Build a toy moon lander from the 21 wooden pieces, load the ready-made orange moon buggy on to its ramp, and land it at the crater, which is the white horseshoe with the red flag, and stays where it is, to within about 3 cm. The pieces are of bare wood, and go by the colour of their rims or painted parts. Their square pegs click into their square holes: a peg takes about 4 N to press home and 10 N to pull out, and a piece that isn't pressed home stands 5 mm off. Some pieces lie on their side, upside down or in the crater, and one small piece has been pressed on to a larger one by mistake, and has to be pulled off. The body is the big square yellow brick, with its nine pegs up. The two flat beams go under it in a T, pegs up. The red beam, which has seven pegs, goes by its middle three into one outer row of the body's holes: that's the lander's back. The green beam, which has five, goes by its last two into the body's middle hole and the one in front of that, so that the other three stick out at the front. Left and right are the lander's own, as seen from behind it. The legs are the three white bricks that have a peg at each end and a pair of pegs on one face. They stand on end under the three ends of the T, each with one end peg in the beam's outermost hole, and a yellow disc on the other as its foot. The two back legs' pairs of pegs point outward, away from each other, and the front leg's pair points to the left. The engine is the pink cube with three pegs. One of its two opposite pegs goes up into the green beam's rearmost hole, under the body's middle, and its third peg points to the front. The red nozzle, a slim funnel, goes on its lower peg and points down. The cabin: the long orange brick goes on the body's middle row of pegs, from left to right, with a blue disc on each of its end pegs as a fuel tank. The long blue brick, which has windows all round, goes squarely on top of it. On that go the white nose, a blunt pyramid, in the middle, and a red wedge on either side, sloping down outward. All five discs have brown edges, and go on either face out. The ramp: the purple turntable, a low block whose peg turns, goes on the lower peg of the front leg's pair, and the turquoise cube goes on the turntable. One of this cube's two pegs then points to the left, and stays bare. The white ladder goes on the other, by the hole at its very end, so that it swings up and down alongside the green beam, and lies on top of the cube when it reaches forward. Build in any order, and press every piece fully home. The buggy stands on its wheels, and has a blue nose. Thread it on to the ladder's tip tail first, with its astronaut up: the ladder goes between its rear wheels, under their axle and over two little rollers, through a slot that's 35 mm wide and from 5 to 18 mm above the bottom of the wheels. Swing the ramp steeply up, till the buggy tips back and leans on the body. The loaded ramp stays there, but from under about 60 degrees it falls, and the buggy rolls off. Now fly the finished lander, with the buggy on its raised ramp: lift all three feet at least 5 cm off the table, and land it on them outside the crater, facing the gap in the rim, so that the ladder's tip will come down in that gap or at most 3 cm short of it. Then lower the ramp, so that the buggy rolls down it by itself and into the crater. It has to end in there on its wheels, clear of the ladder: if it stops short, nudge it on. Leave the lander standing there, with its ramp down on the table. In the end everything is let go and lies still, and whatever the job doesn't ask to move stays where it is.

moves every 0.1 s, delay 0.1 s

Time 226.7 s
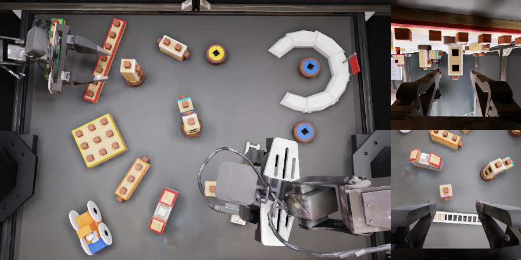C582 R518633247449585510485502401055 L455661306596527497503499600050

R456517557503508514500
R462519560503508514500
R467522561504508513500
R475524563504508513500
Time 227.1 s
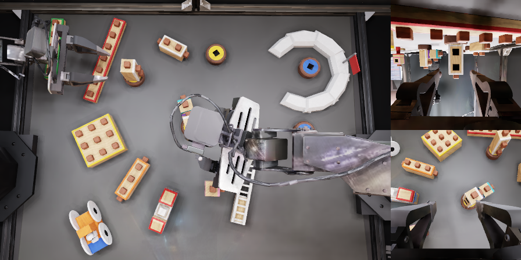C582 R502642270436575519474502404055 L455661306596527497503499600050

R481527564504507512500
R488528565504507512500
R492528567504508512500
R499528566504508512500
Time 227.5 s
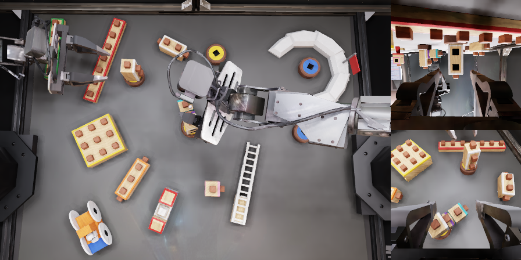C582 R497652290430566526466502406055 L455661306596527497503499600050

R503527565505508512500
R507523558505507512500
R509520552504506511500
R506516540504504508500
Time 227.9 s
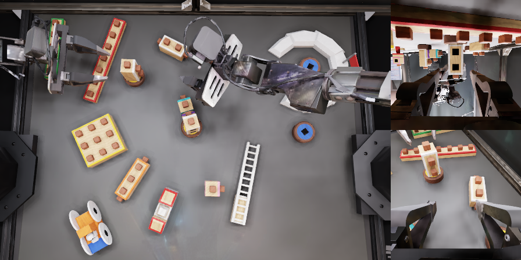C582 R498662311425555536458502409055 L455661306596527498503499600050

R503514531503503506500
R496509519502502505500
R490504513501501504500
R491498508501501503500
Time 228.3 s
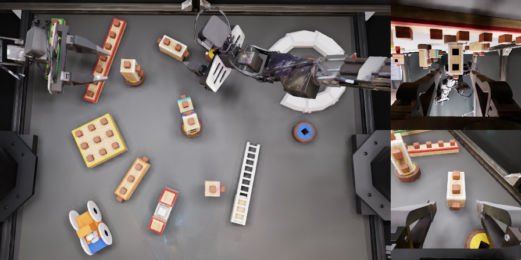C582 R498670319424552539455501410055 L455661306596527498503499600050

R494494504
R496490503501500503500
R497489503
R497490503
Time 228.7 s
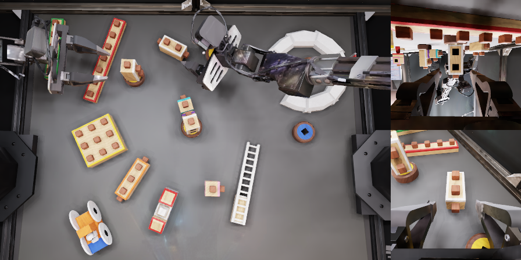C582 R497670320424552538456501410055 L455661306596527498503499600050

R497490503
R497491503
R499492502
R499493502
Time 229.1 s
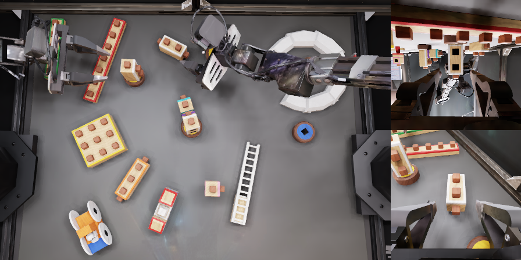C582 R497670320423551539456501410055 L455661306596527498503499600050

R500494501
R498494500
R499496500
R499498500
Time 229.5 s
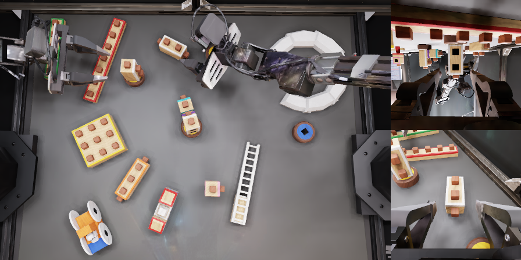C582 R497668321423550539455501411055 L455661306596527498503499600050

hold
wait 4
R495504502
R491508505
R488514506
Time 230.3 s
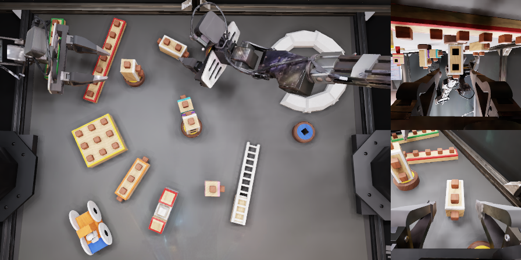C582 R495667322422548540455501411055 L455661306596527498503499600050

R489520505
R491519505
R494516503
R495514502
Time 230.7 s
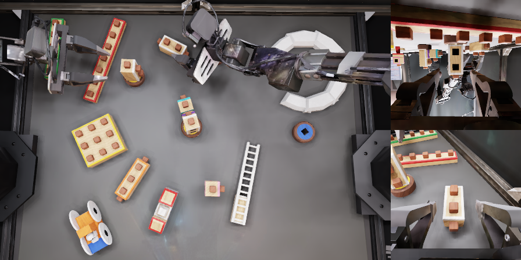C582 R491669324422548540455501411055 L455661306596527497503499600050

R496515501
R495516501
R496514501
R496513500
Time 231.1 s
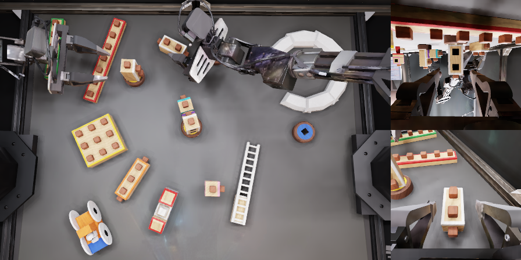C582 R489671325422548540455501411055 L455661306596527497503499600050

R496514500
R498514499
R499512497
R500510498
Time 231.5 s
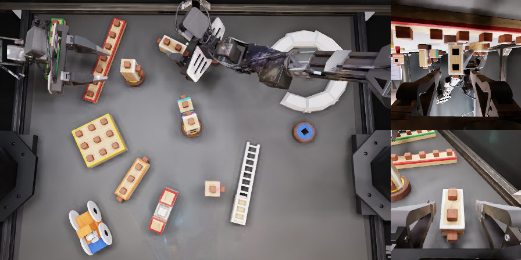C582 R488672326422548540455501411055 L455661306596527497503499600050

R500510498
R501510497
R501510497
R500508498
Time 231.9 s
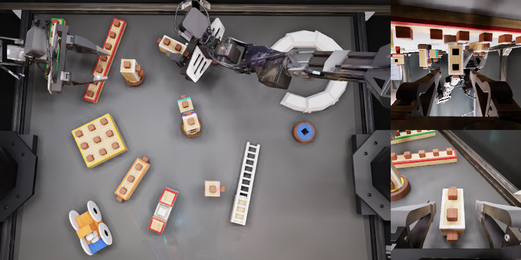C582 R488673326422549540455501411055 L455661306596527497503499600050

R500506497
R500504498
hold
hold
